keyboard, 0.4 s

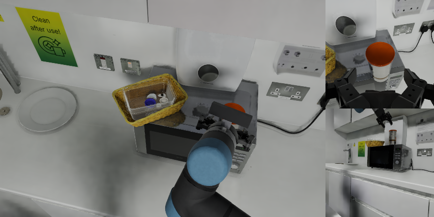R 179 608 412, 34 62 70, 89 2 -45, 85. Camera 1025, 0 79 61, 100 0 0

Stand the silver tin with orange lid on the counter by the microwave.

> w1
